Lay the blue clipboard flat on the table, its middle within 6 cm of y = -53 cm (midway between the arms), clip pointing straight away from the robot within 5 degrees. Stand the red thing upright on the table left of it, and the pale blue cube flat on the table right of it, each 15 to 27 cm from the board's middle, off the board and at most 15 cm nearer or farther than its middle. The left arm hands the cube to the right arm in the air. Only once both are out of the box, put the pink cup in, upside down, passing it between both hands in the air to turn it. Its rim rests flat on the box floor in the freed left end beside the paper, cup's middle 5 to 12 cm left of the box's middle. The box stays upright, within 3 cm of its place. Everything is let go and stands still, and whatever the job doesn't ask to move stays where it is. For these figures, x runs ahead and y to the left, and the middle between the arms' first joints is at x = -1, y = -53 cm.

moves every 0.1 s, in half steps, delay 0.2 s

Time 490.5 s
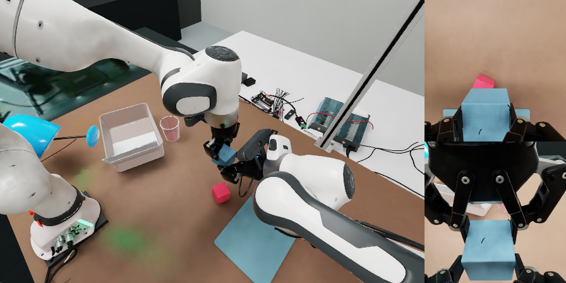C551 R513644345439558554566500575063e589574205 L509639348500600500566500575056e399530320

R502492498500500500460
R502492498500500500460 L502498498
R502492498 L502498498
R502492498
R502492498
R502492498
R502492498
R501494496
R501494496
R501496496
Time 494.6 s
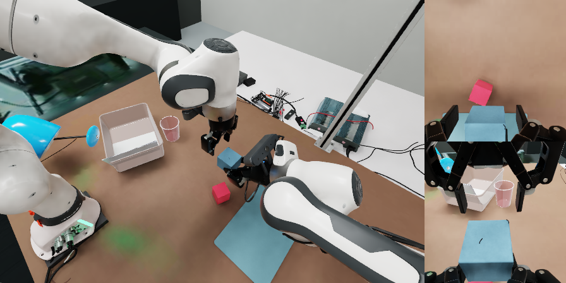C551 R519647341439558554567501574056e594573203 L507636354499600500567501574076e398529319

R562520421 L425506550499542494500
R558520419 L425514548498544492500
R556520420 L431516548498542492500
R554520422 L433518550498542490500
R555518424 L437518549500542490500
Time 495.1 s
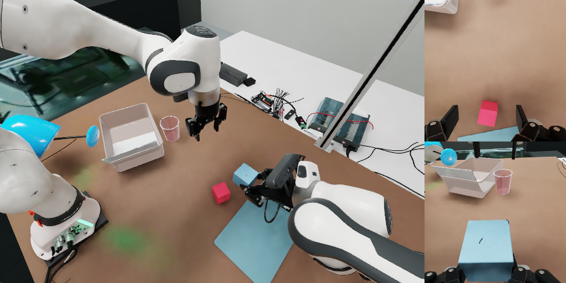C551 R532654330439558554567501574056e608572196 L496636366498600500583502556076e393528318

R555518426 L438520551499542488500
R556518428 L437518549499542488500
R554518431 L437518549499542488464
R552518431506498501490 L439516548500542490464
R551516433506498501490 L439516548500542490464
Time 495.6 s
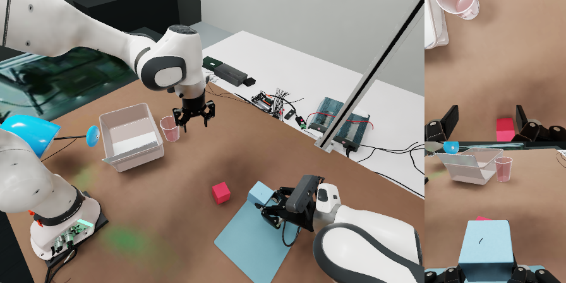C551 R544661317440560553567502574056e619571188 L485640378499600499595501533076e391528318

R551514433506498501490 L441516548499544488480
R551514433508498500490 L441518550499544488500
R551514435508498500490 L444520551499542488500
R549514436508498500490 L446522551499542488500
R549512436509498502490 L448524551500542490500
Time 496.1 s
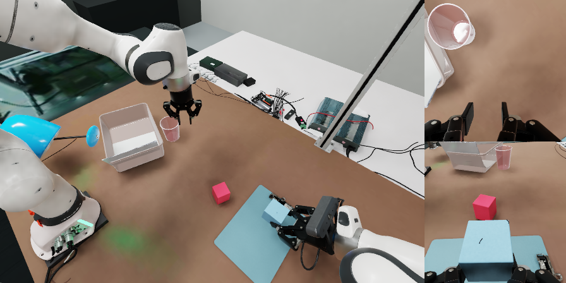C551 R556669305440561552567502574056e629572179 L474644389500600498600500507040e389528321

R549510436509498502490 L450528552500542490500
R550510438509498502490 L453530554500542490500
R548510438511498502490 L453532556500542490500
R548510438509496502490 L453532558500542490500
R547512436509496502490 L454530559500544490500
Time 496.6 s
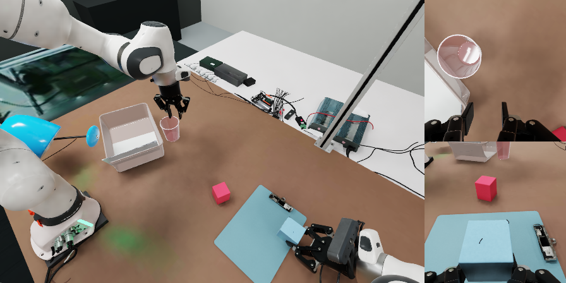C551 R567676293441561552567502574056e637575169 L463647400502600497598498481040e389528324

R547514436509496502490 L457528563500544490500
R547518434506496501490 L457526565500544490500
R546518432506496501490 L460528566500544490500
R543522435506496501490 L463532564502542489500
R538522442506494501490 L468534558502540489500
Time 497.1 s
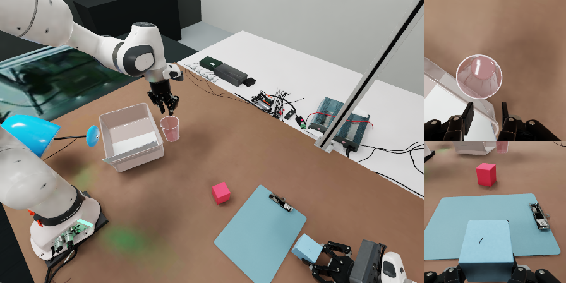C551 R579682282441560554568501573056e644578158 L452652411503600495590495456040e390529330

R525516456506494501490 L479530544500530492500
R515512468506494501490 L487532534500524492500
R505510478506496501490 L494532528500518492500
R502510483506496501490 L495532526502516491500
R499508486506496501490 L495530524502514491500
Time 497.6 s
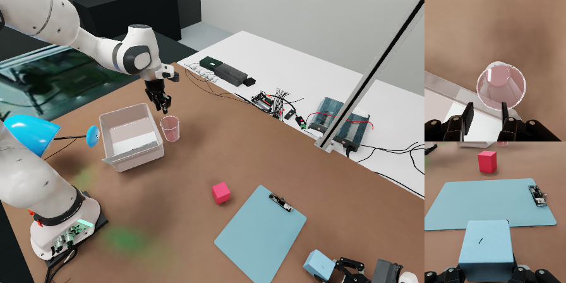C551 R587688273441560554568501573056e648581150 L445657419503600494579494439040e392531336

R498500490506496501490 L498520519502510491500
R499498494508496500490 L501518514502506491500
R499498496508496500490 L505516511502504491500
R499502496508496500490 L504520509502504491500
R502504498508496500490 L504522509502504491500
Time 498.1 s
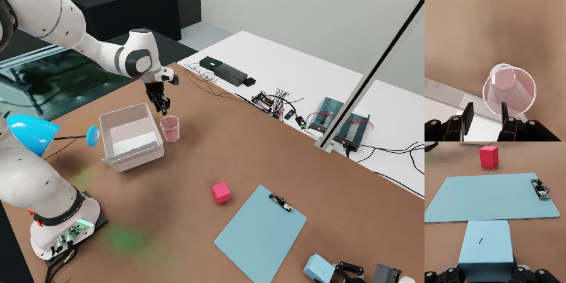C551 R587692271440560553567502574056e649584149 L443661422503600494576494435040e393532340

R502504500508498500490 L502524508500504492500
R503500503508498500490 L504520507500504492500
R501494506508498500490 L504512507500504492500
R501490506506498499490 L506506507502502491500
R501490506506498499490 L506504507502502491500
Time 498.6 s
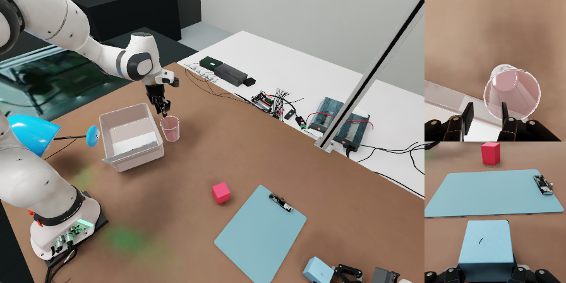C551 R588695269440560553567502574056e649586148 L443664422502600493576494435040e394533342

R501490506506498499490 L506502507502502491500
R501490506 L505502505502502491500
R499492504 L503504503503502493500
R499492504
R498492502 L499504496
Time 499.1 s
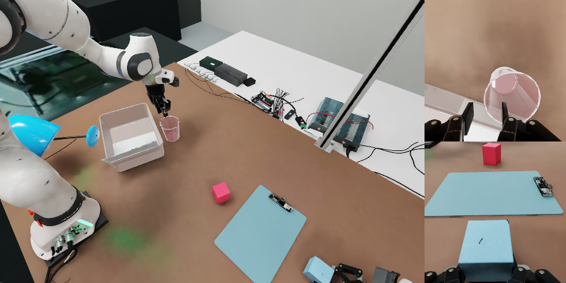C551 R588694270440560553566500575056e650586148 L443664423505600494575492435040e394533342

R498492502 L501502494
R498494502 L501500494
L501498494
L501498496
L499496496
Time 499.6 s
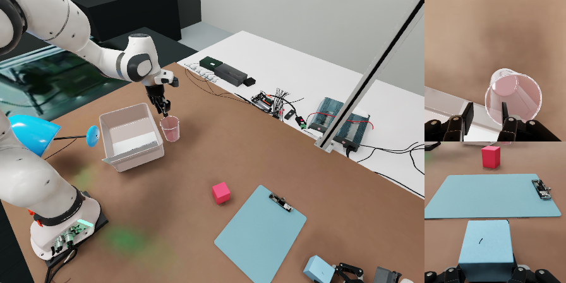C551 R588693270440559554566499575056e650587147 L443665423506600494575492434040e394534342

L500496498
L498496498
L498496498
L498496498
L500496498
L500496498
L500496498
L500496498
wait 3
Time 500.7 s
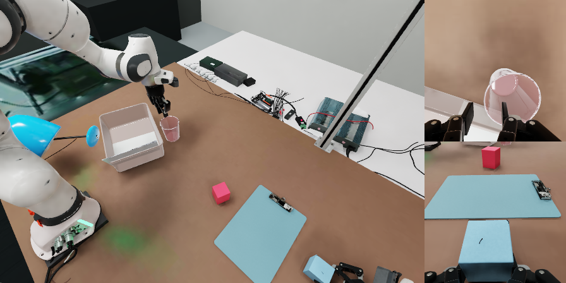C551 R588693270440559554566499575056e650587147 L443665423506600495575492434040e394533342

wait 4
R502504498 L498516502
R502508498 L498532502
R502510498 L499548504
R502512500 L499562506
R502512500 L502568510
R500510500 L505568511
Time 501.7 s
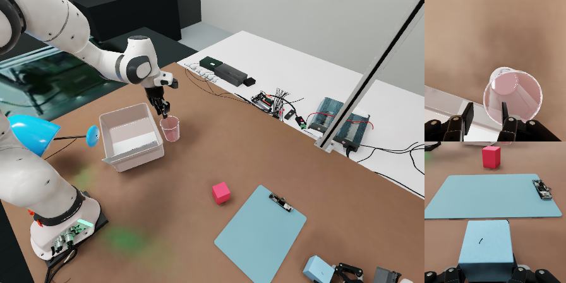C551 R588694270440559554566499575056e650587147 L443667422506600495575492434040e394534342

R500508502 L505552511
R498506502 L505536511
R498506502 L505520511
R498506502 L507512513
R498506502 L507510513
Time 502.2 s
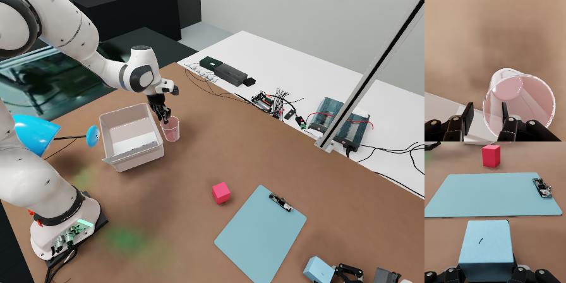C551 R588694270440559554566500575056e650587147 L442675422506600495575492435040e397536347

R499506504 L507510511
R501504504502500498532 L505510511498502498460
R501502506502500500532 L504508509498502500460
R501500504502500500532 L503506505498500500460
R503500503502500500523 L502502502500500500476
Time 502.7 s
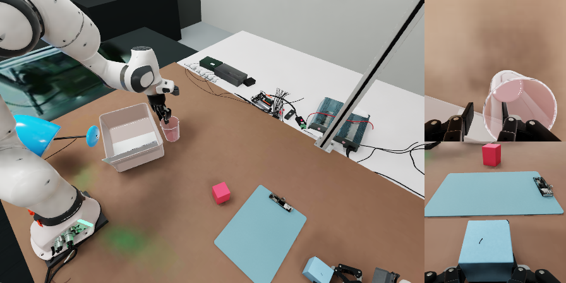C551 R587695270440559554566500575061e650587147 L443676423506600495575492434032e397537348

R503500503502500500511 L500498498500500500492
L497500497500500500493
L497500497500500500493
hold
hold
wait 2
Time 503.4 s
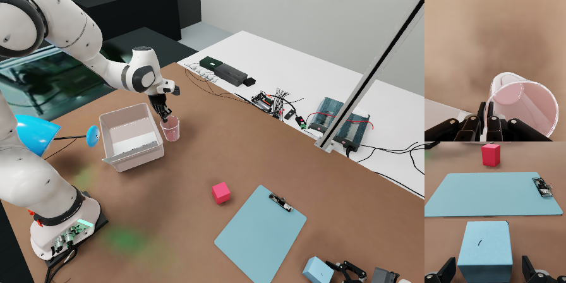C551 R588695270440559554566499575088e650588148 L443677424507600494575491434008e398537349

hold
R505482495 L501482494
R508464490 L502464491
R508436490 L514444479
R508412488 L523424466
R488404494499498504500 L534416449
R473408498498498509500 L541416437
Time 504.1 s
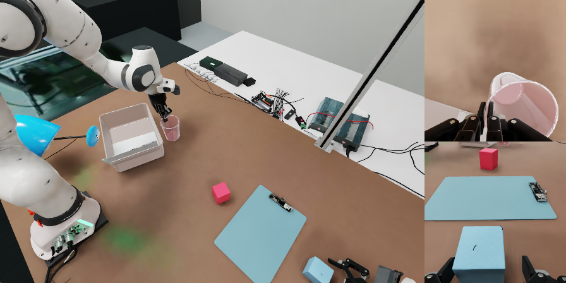C551 R589691272440557556567497574088e650588146 L444675423507600494574491433007e397536347

R455426508498498511500 L545424426
R443440519498498511500 L544432423501496504493
R435448529499498513500 L542438421501496506493
R430452542502500516500 L540440423501496506493
R428452553504500518500 L539440426501496506493
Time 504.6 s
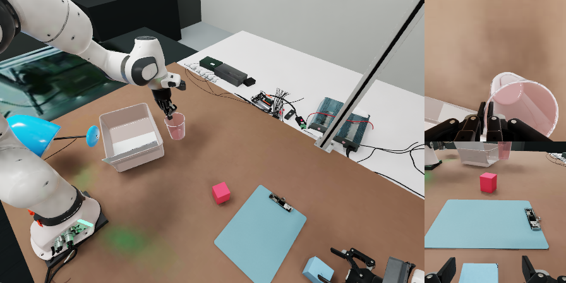C551 R584676277437552558566495575088e650586144 L454663414508599494573490432007e395532338

R430452565504502520500 L537440428503496505493
R434452570507504521500 L535440429503496505493
R434450572507506521500 L535440429503496505493
R434450572507506521500 L535440427503496505493
R434448570505504521500 L535440429503494505493
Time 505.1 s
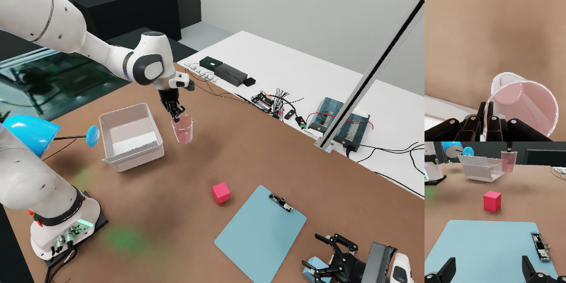C551 R572669286433545559565495576088e650590151 L464655403508599493573490432007e393530331

R436448570505504521500 L535440429503494505493
R436448570504504520500 L536440431503494505493
R438448569504504520500 L536440431503496505493
R436448570504502520500 L538440432503496505493
R436446570505502521500 L539438434503496505493
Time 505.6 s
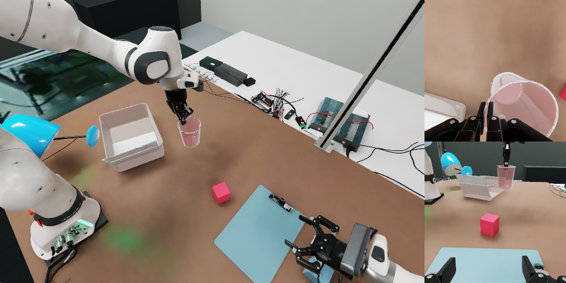C551 R560661298430535562565496576088e648599161 L473647390507600494573491432007e391528324

R436446570507504521500 L541436436503494503493
R436446570507504521500 L543436437503494503493
R436448570507502521500 L545436437503494503493
R436448570506502519500 L545436437503494503493
R438446571508502519500 L545436437503494503493
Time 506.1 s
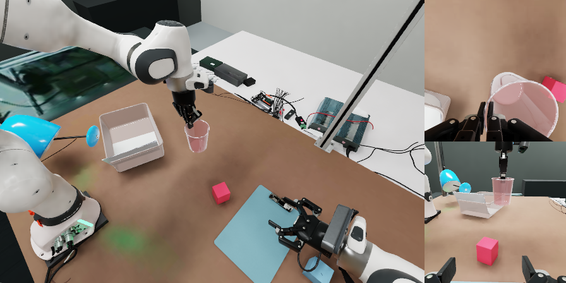C551 R549654309427525564566497575088e644607171 L482639379506600494573492432007e389528318

R436446572510502518500 L545438437503494503493
R436444570510502518500 L545438437503494503493
R436446570510502518500e450544558 L547440436503494503493
R439448567510502516500 L546446441503494503493
R454458551509502512500 L533456456503494503493
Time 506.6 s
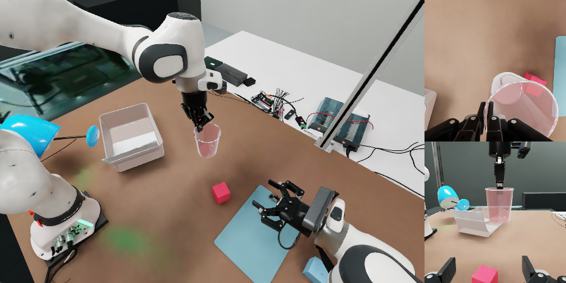C551 R537646321426515565566499575088e637615182 L491631367505600495573493432007e389527316

R461462546507502513500 L529464463503494503493
R468464538507500513500 L526472470501494504493
R471464535505500511500 L526476472501494504493
R470464531505500511500 L525478476501494504493
R474468522504498509500 L522482481501494504493
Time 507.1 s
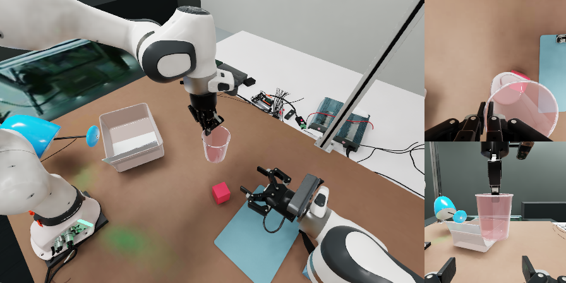C551 R529641330426508566566499575088e630620189 L498626359506600495573493432007e389527314

R475470518504498509500 L521486485501494504493
R477472515504498509500 L519488485501494504493
R478470513504498509500e485498514 L519490485501494504493
R476470513504498507500e485494516 L519490485501494504493
R476468513504496507500 L521490485501494504493
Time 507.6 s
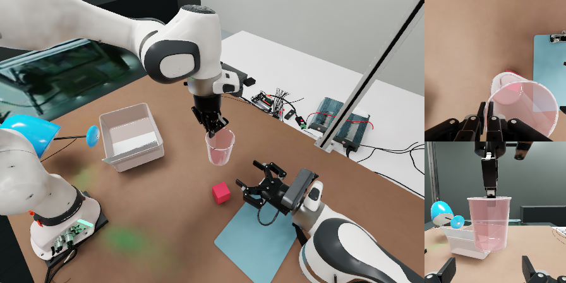C551 R526639334426505567567499574088e626623192 L501624355506600495573492432007e390528314

R478468511504496507500 L520488487501494504493
R479472507502496508500 L517488492503494503493
R484476503501496506500 L511490495503494503493
R486476501501496506500 L508490498503494505493
R487476499501496506500 L506490501503494505493
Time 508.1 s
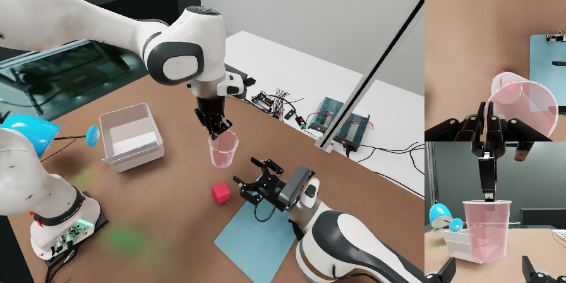C551 R524638336426503567567499574088e624623194 L503624353506600495573492432007e391528315

R487476499501496506500 L506490501503494505493
R489480498501498506500 L505492503503496503493
R492488500 L503494503
R496496499 L499498504
L497500505
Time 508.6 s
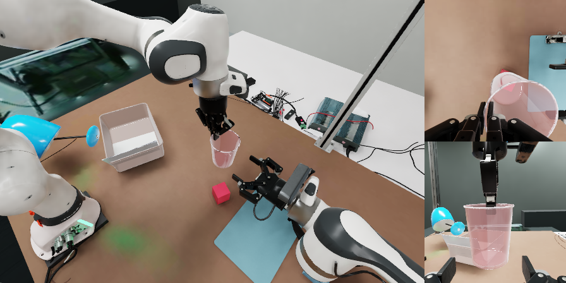C551 R523635336425501567567500575088e624622195 L504623352505600495574493433007e392528315

L497500503
hold
hold
hold
hold
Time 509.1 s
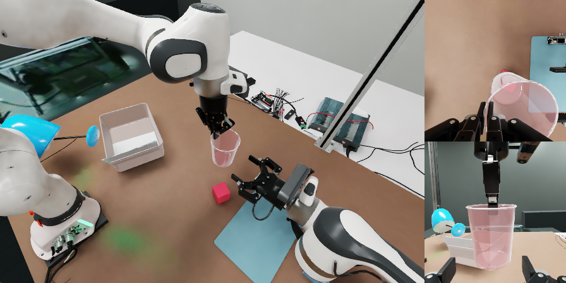C551 R523635336425500567567501575088e623623195 L504623353504600496575494434007e392528316

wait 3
R490494510502500502500
R480486519503500505500
R468484532504500507500
R460486540503500505500
R455494545
R455500545
R467504534
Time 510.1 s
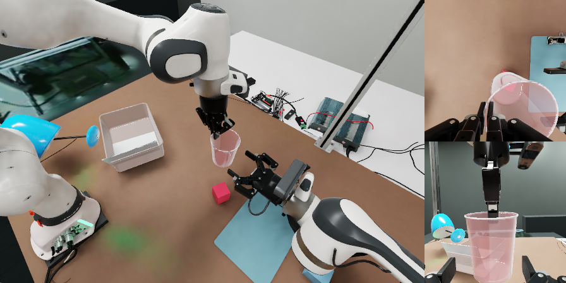C551 R519632339425497566566501575088e620622198 L504623353504600496575494434007e392528316

R472504533
R480502529
R481500527e471482519
R484498522e475480518
R484496522
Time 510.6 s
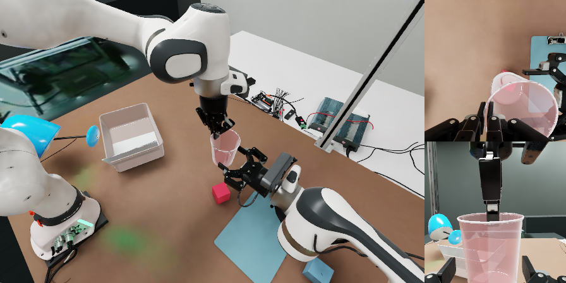C551 R512632345425497566566501575088e612622203 L504623353504600496575494434007e392528316

R486494520
R484492520
R484492520
R485494518
R490494512e485464514
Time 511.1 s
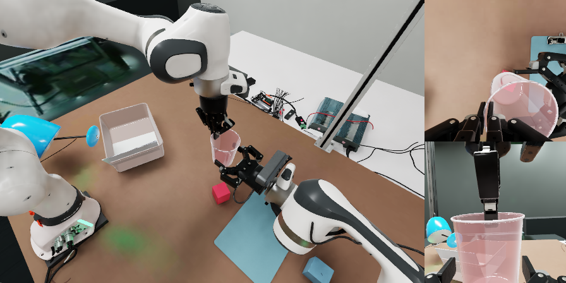C551 R510633348425495566566502575088e609622205 L504623353504600496575494434007e392528316

R494494510e490464510
R500490508
R502490508499498494500
R499494506499498494500
R497498505498498492500
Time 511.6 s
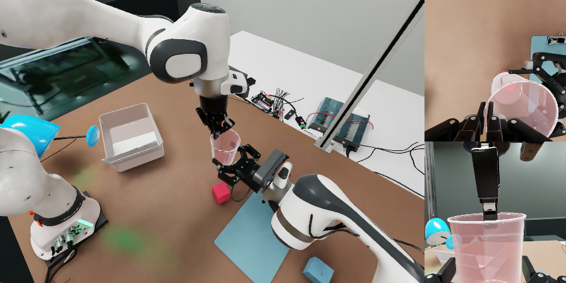C551 R508632349426494567567503575088e607620206 L504623353504600496575494434007e392528316

R497500503498500492500
R496500501499500494500
R498500500497500497460
R502504502498500498460
R502506502496500501460
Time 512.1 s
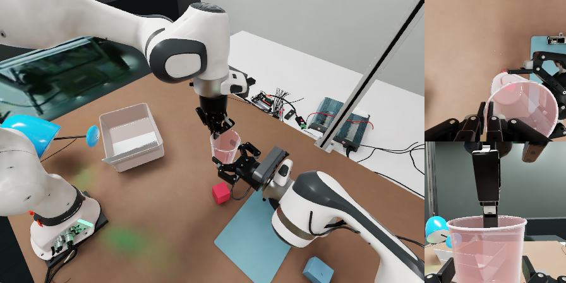C551 R508631349425495566566500575088e606618206 L504623353504600496575494434007e392528316

R502504500497500503460
R502504500497500503460
R502504502498500502460
R504504501
R504504501
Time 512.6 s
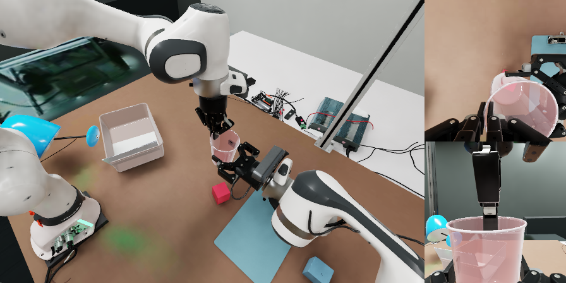C551 R508631349425496566566500575079e606617207 L504623353504600496575494434007e392528316

R504504501
R504502501
R504502501
R504502501
R504502501
R504502501
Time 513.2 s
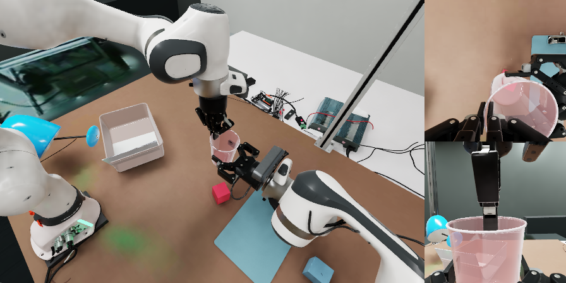C551 R508631349425496566566501575079e606617207 L504623353504600496575494434007e392528316

R504502501
R504504501
R504504501
R502504500
R502504500
R502504500
R502504500
R502504500
R502504500
L500500500500500500522
L500500500500500500522
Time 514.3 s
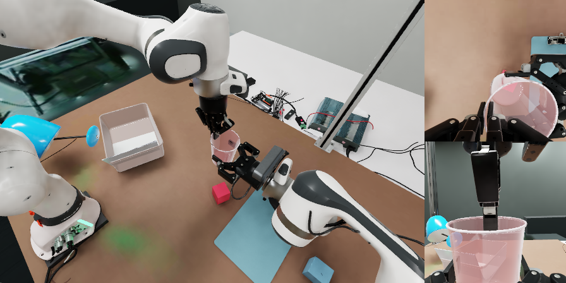C551 R508631349425496566566501575079e606617207 L504623353505600496575494434007e392528316

L502498500500500500522
R498496498 L502500500500500500512
R488484492
R484476491 L500508500
R484476491 L500508500
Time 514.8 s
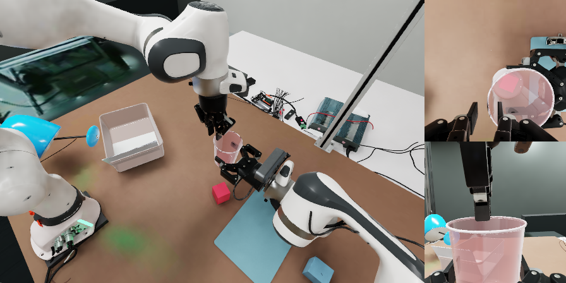C551 R510635350426497567567503574079e606618206 L504622353505600497574494433029e391528315

R484480493 L500508500
R488490494 L500508500
R495496497 L502506500
L502504500
L502486502
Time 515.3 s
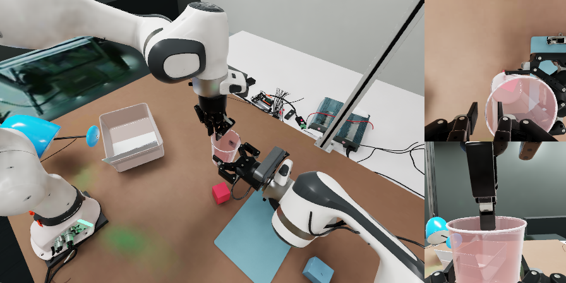C551 R508632349425495566566502575079e606618206 L504622353505600497574494433029e391528315

L504466501
L506440499
R502504500 L507416496
R502506500e498478502 L509424496500482502540
R502506500e498476502 L507442494500468502540
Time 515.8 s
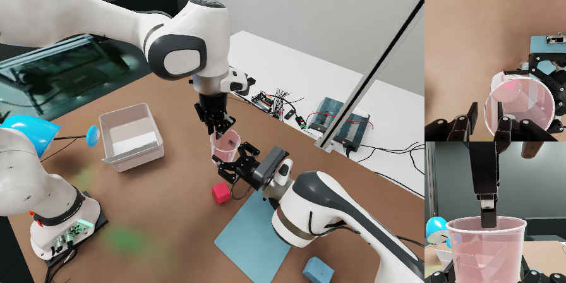C551 R508631349425495566566501575079e606617206 L504619353504600496574494433029e391528315

R502504502481500515490 L506464492500454502540
R503496503466498530490 L506480492501448504540
R503494505435496558490 L506484490501446504533
R503496505411494579490 L506484492501444504520
R504496507398494593490 L509484494501444504508
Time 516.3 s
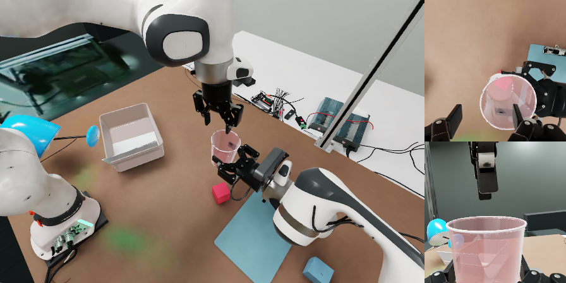C551 R508632349425497566565514574079e606614207 L506612351504600497586495450074e391528314

R502494508393494598490 L509486494503444503500
R500492508389494599490e481444508 L511486495503444503500
R496492509389494601490e479444509 L511488495503444503500
R496492511389494599490 L512488497503446503500
R494488512389494599490 L514488499503446505500
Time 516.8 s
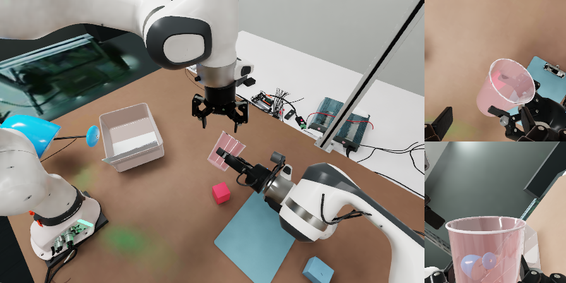C551 R509633348425496566532586541079e606608207 L508612349503600497598496482088e391528314

R490486512389494601490 L515490501503446505500
R488488511389494601490 L516490500503444505500
R490492508390496603490 L517494502505444505500
R490492508390496603490 L517496504506446507500
R492492508390496603490e479478505 L516498507506446507500
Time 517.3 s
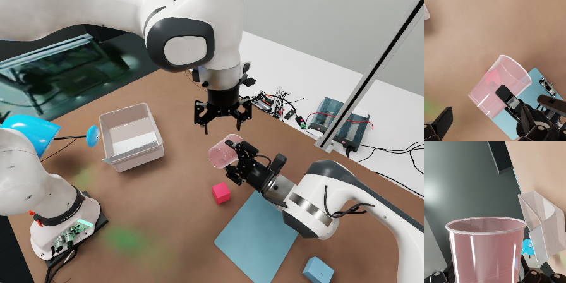C551 R510633349425498566471591470079e605600207 L509611346503600498599498515088e391528313

R492490508390494603490e479476505 L516500507503446505500
R492490508407496586490 L516506507503446505500
R490486508422496573490 L514512509503446505500
R488486509451498548490 L514516509505452503500
R488488509474498528490 L513518511505458503500
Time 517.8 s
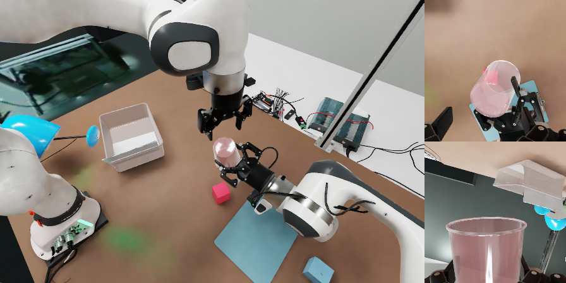C551 R510633349425498566435522427079e604597207 L510612345501600498588500547088e393528314

R488490509487500517490 L513518513506464501500
R488492509494500512490 L514516515506470499500
R487490507496500509490 L514516515506472499500
R487490507498500509490 L509518514506472499500
R489492507497500507490 L507516513508476498500
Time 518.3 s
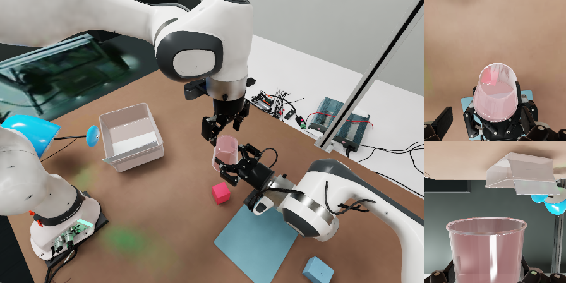C551 R510633349425498566434502425079e603596207 L511616344499600497575503566088e395528315

R493496506 L507512513508484498500
R499498504 L507506511508490498500
L507502511508494498500
L507502513508494498500
L507502513508494498500
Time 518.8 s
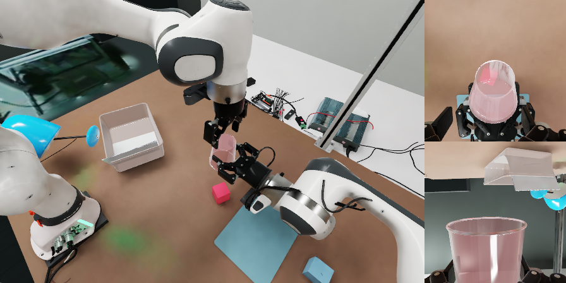C551 R508632350425496566434498425079e601596208 L511618345499600497568503573088e395528316

L506502509506496501500
L503502505
L503502503
hold
hold
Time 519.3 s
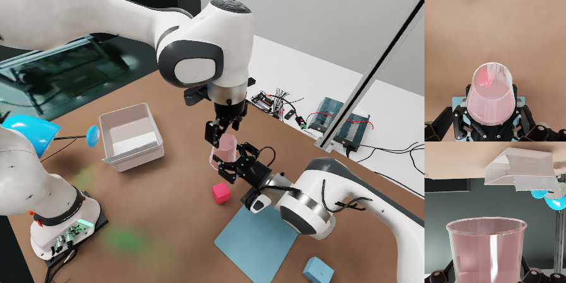C551 R509632350425496566434498425079e601596208 L512618346499600500566500575088e395528316

hold
hold
L502496500
L502496500
L502496500
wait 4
